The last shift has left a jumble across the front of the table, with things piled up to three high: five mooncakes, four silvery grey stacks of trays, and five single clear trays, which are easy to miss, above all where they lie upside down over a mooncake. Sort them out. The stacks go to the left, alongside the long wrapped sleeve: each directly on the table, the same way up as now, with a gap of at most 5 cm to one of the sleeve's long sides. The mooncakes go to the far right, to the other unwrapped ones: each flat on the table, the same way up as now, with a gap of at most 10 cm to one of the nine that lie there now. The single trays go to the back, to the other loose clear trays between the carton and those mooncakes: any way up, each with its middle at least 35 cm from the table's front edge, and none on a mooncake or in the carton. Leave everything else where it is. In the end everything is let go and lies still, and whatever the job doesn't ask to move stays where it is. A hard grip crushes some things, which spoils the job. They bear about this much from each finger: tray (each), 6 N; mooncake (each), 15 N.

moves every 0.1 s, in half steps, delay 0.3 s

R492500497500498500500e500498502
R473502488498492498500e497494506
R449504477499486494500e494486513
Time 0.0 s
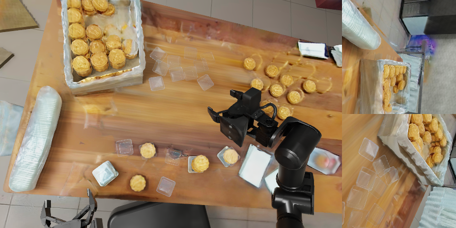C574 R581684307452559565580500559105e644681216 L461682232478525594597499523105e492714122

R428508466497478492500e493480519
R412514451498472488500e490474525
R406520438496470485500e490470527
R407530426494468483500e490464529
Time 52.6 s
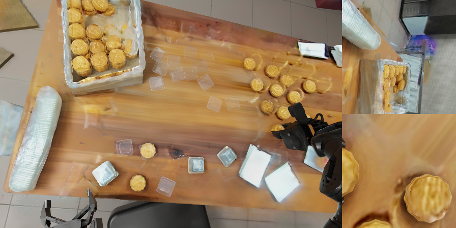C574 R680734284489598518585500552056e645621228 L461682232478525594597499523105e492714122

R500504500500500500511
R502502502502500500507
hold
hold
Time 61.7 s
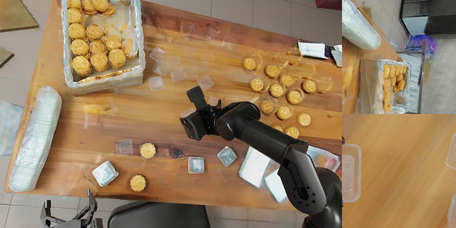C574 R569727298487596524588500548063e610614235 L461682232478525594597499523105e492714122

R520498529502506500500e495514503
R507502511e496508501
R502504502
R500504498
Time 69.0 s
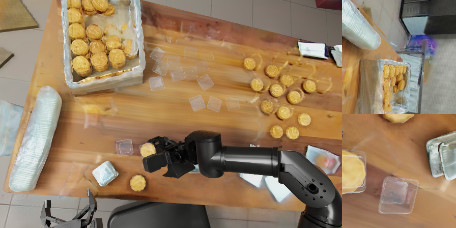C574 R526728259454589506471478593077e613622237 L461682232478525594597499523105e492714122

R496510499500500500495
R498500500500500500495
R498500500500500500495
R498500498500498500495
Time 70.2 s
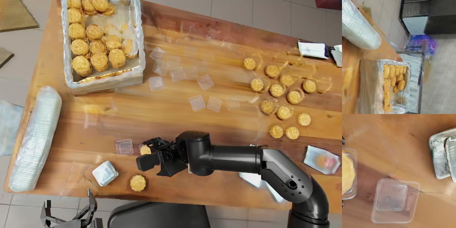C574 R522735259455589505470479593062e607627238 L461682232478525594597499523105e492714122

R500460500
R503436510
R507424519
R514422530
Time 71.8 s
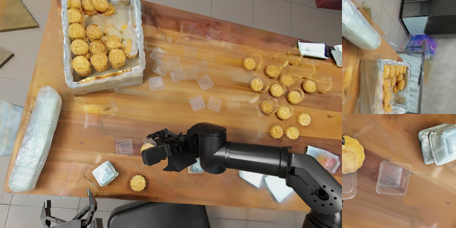C574 R525717265455589505471479593062e614617236 L461682232478525594597499523105e492714122

R566528647478552525500e543582508
R597538653481556523500e546584502
R620544640483554520500e545576496
R616542607486544514500e537562493
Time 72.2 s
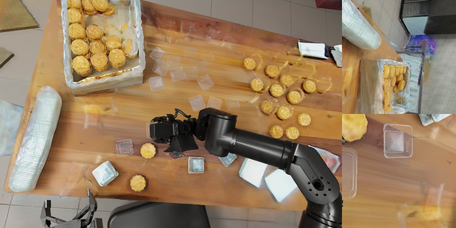C574 R529717283445583508495487599062e619626237 L461682232478525594597499523105e492714122

R584530566493528509500e525540493
R535514525497512504500e510518497
R506504503
hold
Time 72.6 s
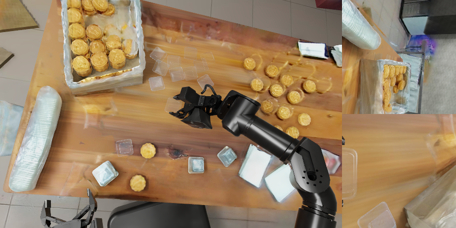C574 R550724308439577519529499596062e627639237 L461682232478525594597499523105e492714122

hold
hold
R507520509
R513538520
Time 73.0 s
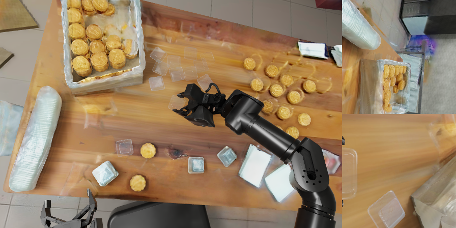C574 R553725310439577520532500595062e628641237 L461682232478525594597499523105e492714122

R516550518
R510550512
R505540505
R502534502
R500524500
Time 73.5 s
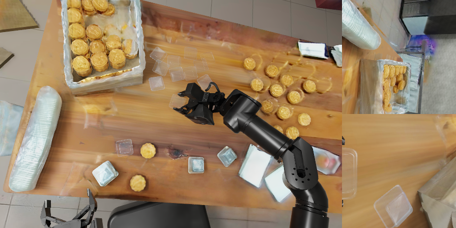C574 R555731313439576521532500595062e625646237 L461682232478525594597499523105e492714122

R500518498
R498508500500500500514
R498502500500500500511
R498500500500500502507
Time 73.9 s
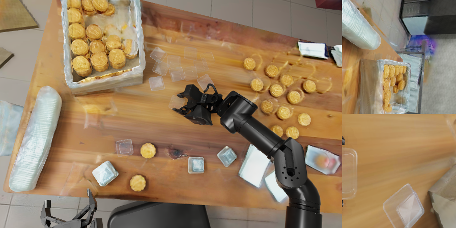C574 R555737314439577520532500595062e622650237 L461682232478525594597499523105e492714122

hold
hold
hold
R508478497
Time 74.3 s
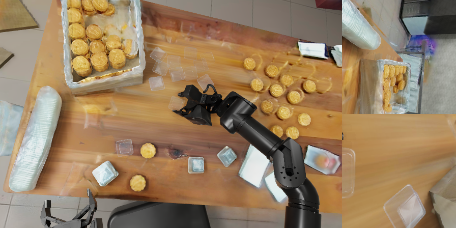C574 R555738314439576520532500595073e622650237 L461682232478525594597499523105e492714122

R519456495
R527428496
R531416494
R531412494502498500505
R531412494502498500505
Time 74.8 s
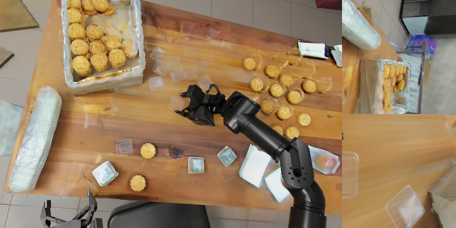C574 R558733312439577520532501595073e627647237 L461682232478525594597499523105e492714122

R516444498
R504476501
hold
hold
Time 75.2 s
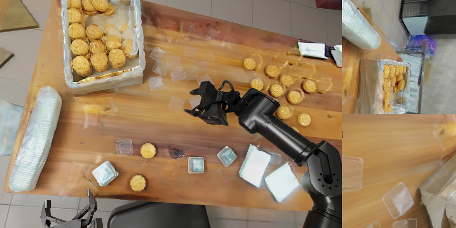C574 R564718311439577520531501595076e636637235 L461682232478525594597499523105e492714122

hold
hold
hold
hold
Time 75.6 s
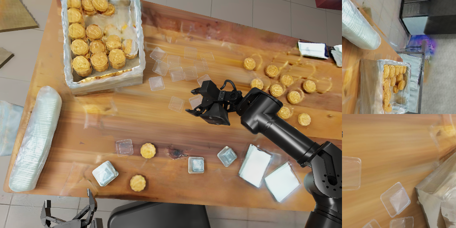C574 R564717311439576520531501595077e636636234 L461682232478525594597499523105e492714122

hold
R477498493e489494505
R420494464495496495500e460480512
R354492419488490488500e420460521
R318490371487482478500e386440520
R337500336489478466500e371426510
R386510320492478454500e370422494
R445516333497478449500e378426481
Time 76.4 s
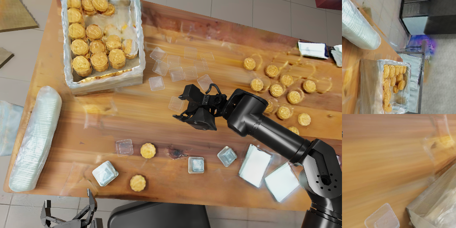C574 R546716300443581514530504595077e626630236 L461682232478525594597499523105e492714122

R487514367501482454500e403440474
R507508424503488468500e438462479
R504502472502494488500e475484490
hold
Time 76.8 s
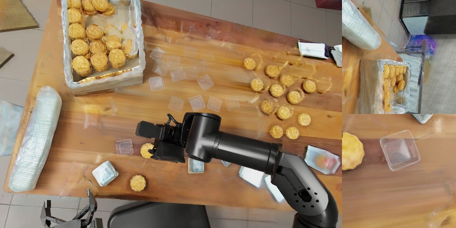C574 R527719266470595503518503598077e603617236 L461682232478525594597499523105e492714122

hold
hold
hold
R492530499
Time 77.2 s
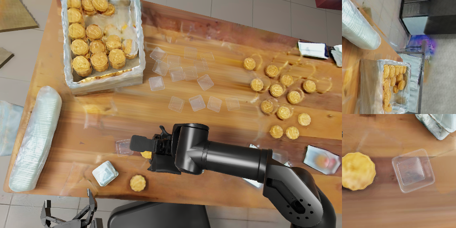C574 R528720260479598503514500599077e596614234 L461682232478525594597499523105e492714122

R486558498
R493558495
R493558495
R488564500e486560510
R490564497498500498495e488562510
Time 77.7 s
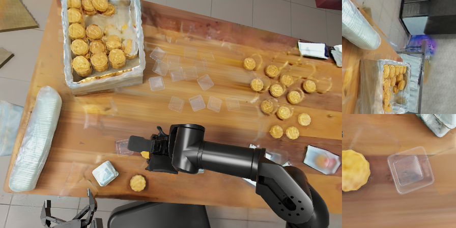C574 R526725260479598503514500599077e595617235 L461682232478525594597499523105e492714122

R491554493496500499495
R492528497498500500491
R497512495498500500491
R501504496500500500491
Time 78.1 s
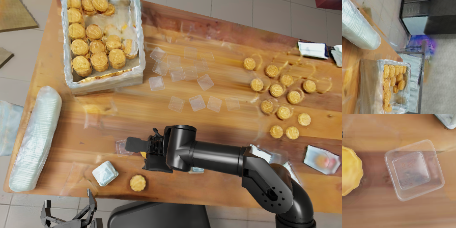C574 R524736261479598504514499599075e592626236 L461682232478525594597499523105e492714122

R501504496500500500491
R501502496498500500491
R500502498498500500491
R500502498500500500491
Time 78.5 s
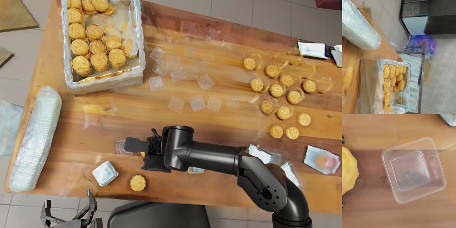C574 R523738261479598504514499599064e591628236 L461682232478525594597499523105e492714122

R500502498500500500491
R500502498500500500491
R500502498500500500495
R500502498500500500495
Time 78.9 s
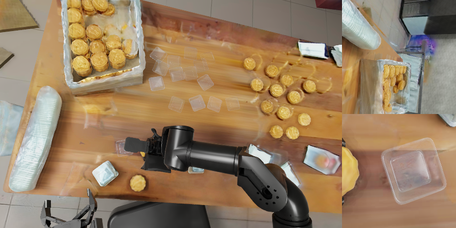C574 R523738261479598503514500599056e591628236 L461682232478525594597499523105e492714122

R500482498500500500495
R500462498498500500506
R507436505
R512418514e540460502
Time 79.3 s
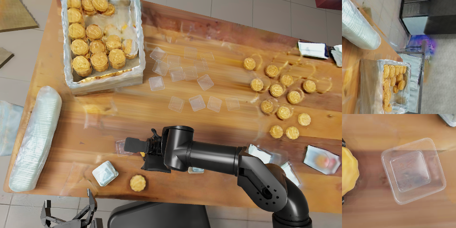C574 R524738260479598503514500599056e591628236 L461682232478525594597499523105e492714122

R524418516e550460501
R528424516
R516452512
R503476510
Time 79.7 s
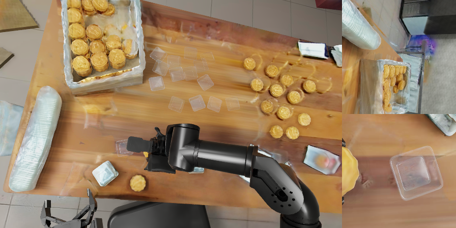C574 R527728260481598502514501599056e595622236 L461682232478525594597499523105e492714122

R497490504
R499492504
R499492504
R499494504
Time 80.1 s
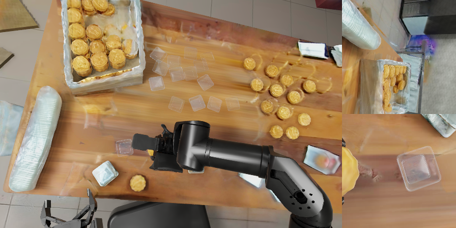C574 R530721261480598502514501599056e601618236 L461682232478525594597499523105e492714122

R499496504
hold
hold
hold
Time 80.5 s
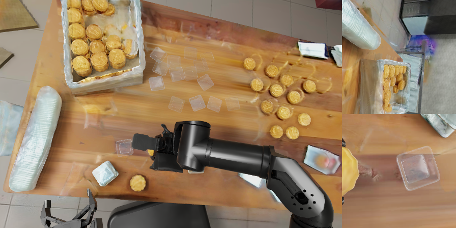C574 R530720261480598502514501599056e601618236 L461682232478525594597499523105e492714122

R516498516502506500500e510498499
R560490561506520499500e536490501
R627482613511538495500e571482498
R693474651513556494500e602478492
R750468657513568496500e626478481
R792472636510576497500e642484470
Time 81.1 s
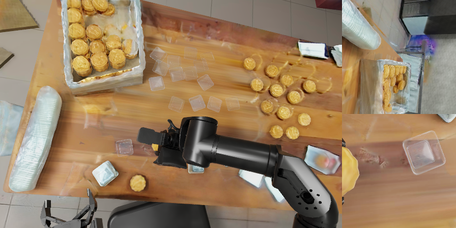C574 R537719269480598507523498597056e607616235 L461682232478525594597499523105e492714122

R688484573504548499500e588494478
R694494544502550500500e589502470
R739506524501562506500e614510453
R798530504499576506500e636526438
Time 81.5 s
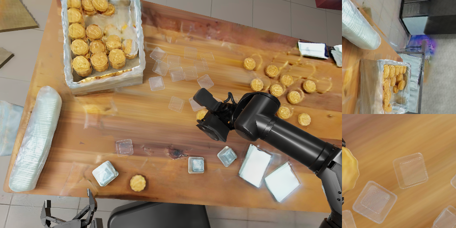C574 R584714296490597521563490577056e630613232 L461682232478525594597499523105e492714122

R752550463493568509500e616536438
R689554448493554509500e588540446
R631550448493540509500e563536456
R572534462495524507500e536524473
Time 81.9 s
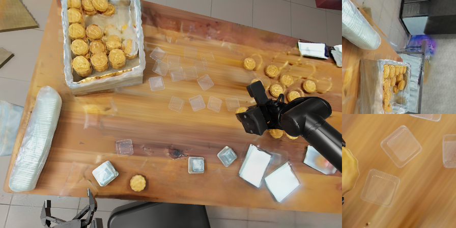C574 R631717299495597524590494544056e650616223 L461682232478525594597499523105e492714122

R529514484498510502500e514510488
R504502499
hold
hold
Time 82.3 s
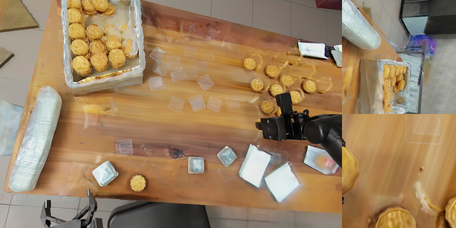C574 R655725290496598520598500521056e662622215 L461682232478525594597499523105e492714122

hold
R514520502
R526538504
R528548500
R518546499
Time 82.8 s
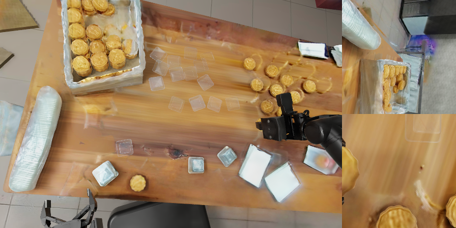C574 R655726291496598521598500520056e663623215 L461682232478525594597499523105e492714122

R508538499
R505532497
R501524496
R500516498
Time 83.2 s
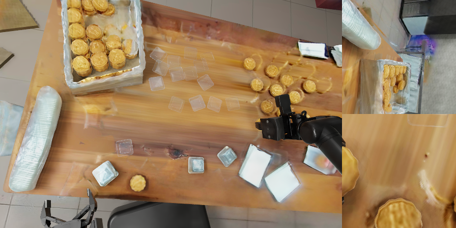C574 R659733291496598521598500520056e661626218 L461682232478525594597499523105e492714122

R498508500500500500514
R500504500500500500511
R500502500500500500507
hold
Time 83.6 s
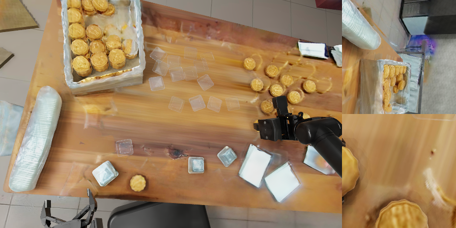C574 R659738291496598520598500520057e660628219 L461682232478525594597499523105e492714122

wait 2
R499480496
R499458494
R501432496
R501420494
